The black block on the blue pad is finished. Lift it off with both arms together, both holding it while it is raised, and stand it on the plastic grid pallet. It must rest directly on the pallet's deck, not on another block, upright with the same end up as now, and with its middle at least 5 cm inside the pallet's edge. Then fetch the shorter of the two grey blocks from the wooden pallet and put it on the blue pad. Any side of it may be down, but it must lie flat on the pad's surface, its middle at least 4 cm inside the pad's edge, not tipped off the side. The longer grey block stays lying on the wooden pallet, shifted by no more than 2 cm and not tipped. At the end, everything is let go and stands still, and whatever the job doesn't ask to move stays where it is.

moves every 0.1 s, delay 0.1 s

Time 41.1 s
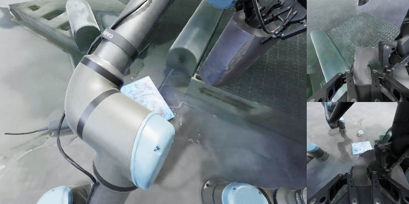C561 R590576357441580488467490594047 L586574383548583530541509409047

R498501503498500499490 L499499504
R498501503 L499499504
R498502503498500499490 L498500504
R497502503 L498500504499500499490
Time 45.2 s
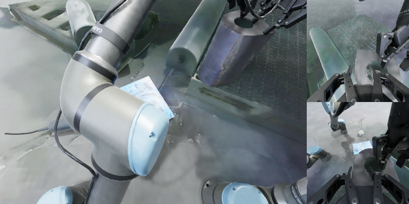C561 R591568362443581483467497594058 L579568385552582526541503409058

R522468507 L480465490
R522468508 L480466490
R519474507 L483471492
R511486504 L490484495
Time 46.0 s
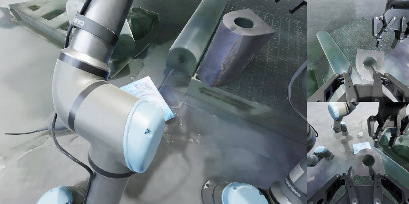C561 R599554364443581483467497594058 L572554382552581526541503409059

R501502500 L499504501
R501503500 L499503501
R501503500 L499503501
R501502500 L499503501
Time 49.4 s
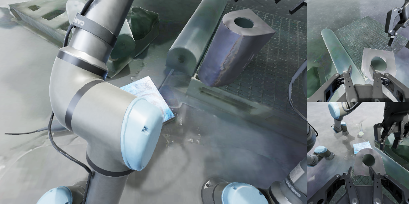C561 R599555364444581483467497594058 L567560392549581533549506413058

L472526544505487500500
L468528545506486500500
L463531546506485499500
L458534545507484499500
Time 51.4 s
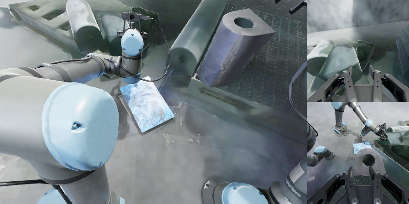C561 R599555364444581483467497594058 L470617418487543589599509510058

L458512463508488496500
L464510466507490497500
L470508470506491497500
L475506474505493498500
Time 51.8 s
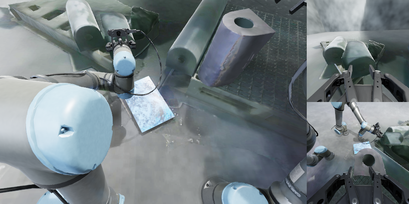C561 R599555364444581483467497594058 L456621406477535591597503524058

L482503480504495498500
L490502488502497499500
L496501495
hold
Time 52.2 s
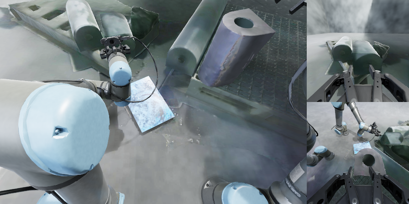C561 R599555364444581483467497594058 L451622401473533591596500529058

hold
hold
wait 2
L499505502500500500524
L497510505500500500524
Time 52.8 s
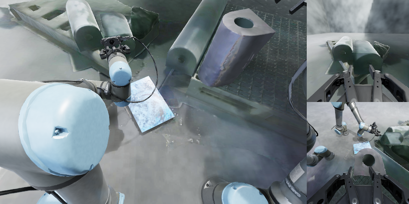C561 R599555364444581483467497594058 L451623401473533591596500529060

L496515508500500500523
L496514508500500500509
L497514508
L497514508
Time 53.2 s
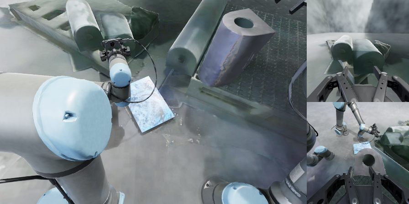C561 R599555364444581483467497594058 L450627403473533590596500529083

L496515510
L496514509
L496514508
L498509505
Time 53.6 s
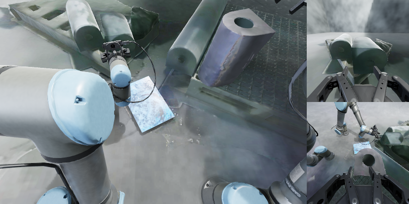C561 R599555364444581483467497594058 L449632406473533590596500529083

L497508507
L497506508
L496508509
L497507507
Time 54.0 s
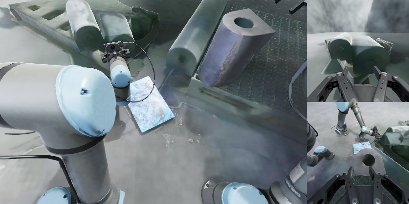C561 R599555364444581483467497594058 L448635408473533590596500529083

L497507507
L498506507
L498506506
L498505505
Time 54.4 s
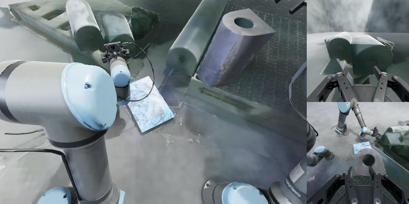C561 R599555364444581483467497594058 L447637410473533590596500529083

L498505505
L498504505
L498503505
L498503504
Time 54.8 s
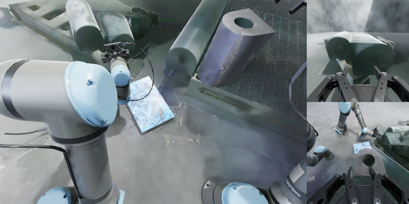C561 R599555364444581483467497594058 L447638412473533590596500529083

L499502504
L499503504
L499502504
L498502504
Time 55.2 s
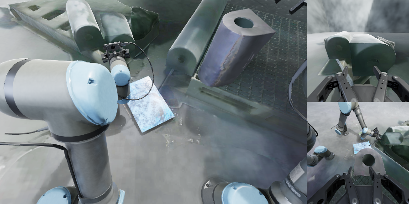C561 R599555364444581483467497594058 L446639413473533591596500529083

L498502503
L498502503
L499503503
L499502504
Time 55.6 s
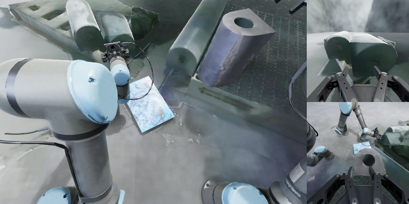C561 R599555364444581483467497594058 L446639414473533590596500529083

L499502504
L499502504
L499502503
L499503503
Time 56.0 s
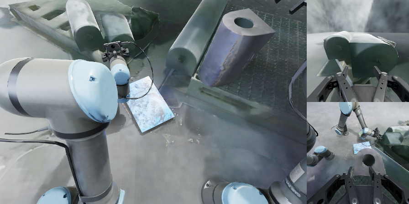C561 R599555364444581483467497594058 L446639415473533591596500529083

L499502503
L499502502
L499501501
L499502501
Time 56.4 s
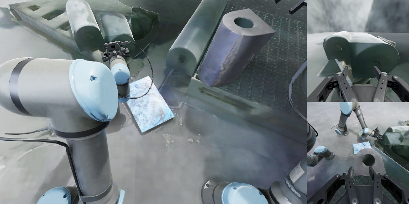C561 R599555364444581483467497594058 L445640415473533590596500529083

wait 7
L500500501
L499500502
L499500502
L499500502
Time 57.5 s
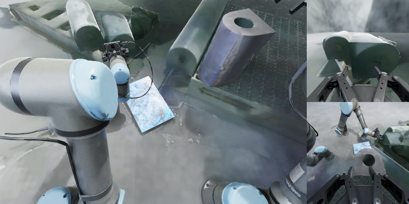C561 R599555364444581483467497594058 L445640416473533591596500529083

L499500502
L499500503
L499501503
L499501503
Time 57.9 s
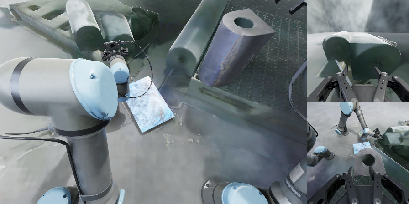C561 R599555364444581483467497594058 L445640417473533591596500529083

L499501502
L499501502
L500501502
L499501503
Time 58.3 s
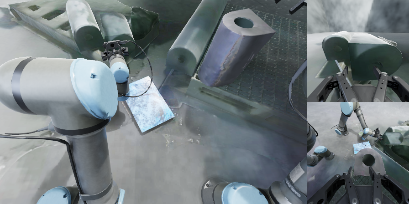C561 R599555364444581483467497594058 L445640418473533591596500529083

L499500503
L499500503
L499500502
L499501502
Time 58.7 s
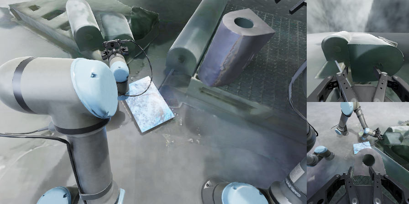C561 R599555364444581483467497594058 L444640419473533591596500529083

L499501502
L500501503
L499501503
L499501503
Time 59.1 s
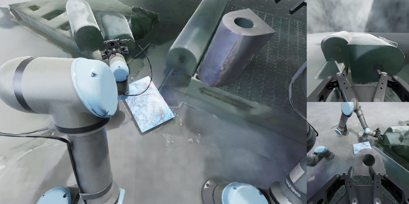C561 R599555364444581483467497594058 L444640420473533591596500529083

L499501503
L499500503
L499501502
L499501502
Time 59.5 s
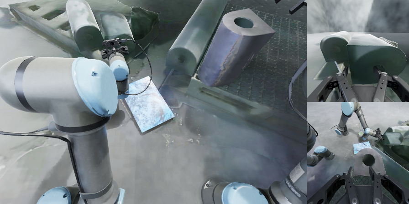C561 R599555364444581483467497594058 L444640421473533591596500529083

L499501502
L499500503
L499500503
L500501503
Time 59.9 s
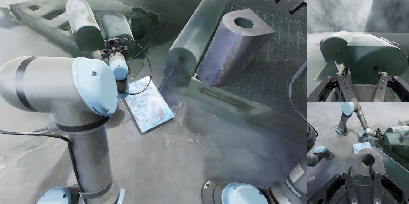C561 R599555364444581483467497594058 L443640422473533591596500529083

L499501503
L499501502
L499500502
L499501502
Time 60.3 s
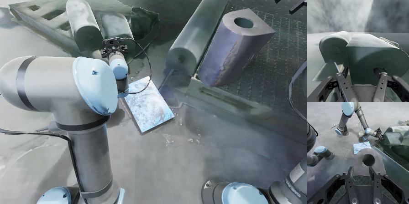C561 R599555364444581483467497594058 L443640422473533591596500529083

L499501503
L499501503
L499500503
L499500503
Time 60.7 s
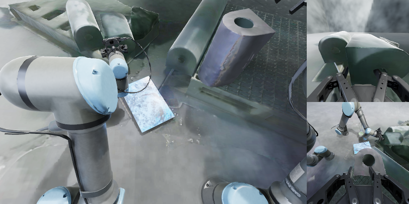C561 R599555364444581483467497594058 L443640423473533591596500529083

hold
hold
hold
hold
L500501500500499500460
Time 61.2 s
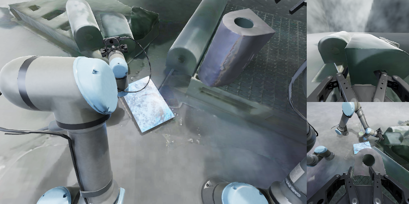C561 R599555364444581483467497594058 L443640424473533591596500529083

L500501500500499500460
L500500500500499500460
L500499499500500500460
L500499500500500500460
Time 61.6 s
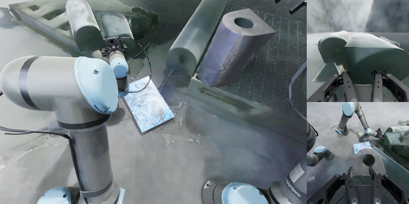C561 R599555364444581483467497594058 L443640424472533590596500529063

L500499500500500500460
L500499500500500500460
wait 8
L500498500
L500496500
L500495500
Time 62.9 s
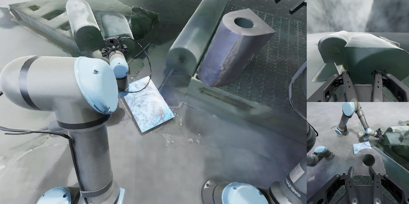C561 R599555364444581483467497594058 L443640424472533590596500529063

L500493500
L501492500
L501491500
L500490500
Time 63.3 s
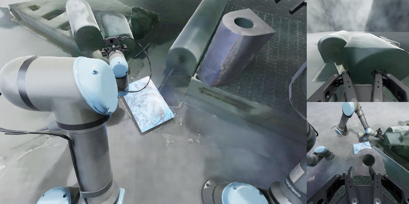C561 R599555364443581483467497594058 L443640424472534590596500529063

L500489501500500500490
L500488501
L500487502499500499490
L500487502
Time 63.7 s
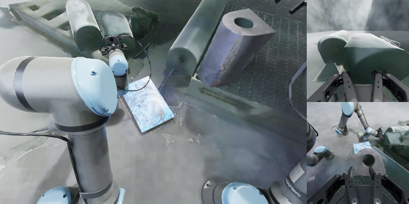C561 R599555364443581483467497594058 L443639424473536589596501529063

L500487502499499499490
L500487502499500499490
L499487503
L499488502500500499490
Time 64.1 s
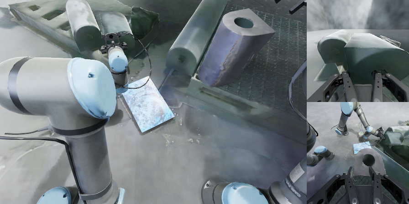C561 R599555364443581483467497594058 L443637425473539588596501529063

L500489502
L500490502
L500491501
L500491501
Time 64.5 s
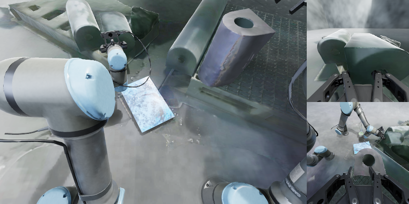C561 R599555364443581483467497594058 L443637425473540588596501529063

L500491501
L500491501
L500491501
L500491501
L500491501
L500490500
L500490500
L500489499
L501489498
L501489497
L502489496
L502489495
L503489495
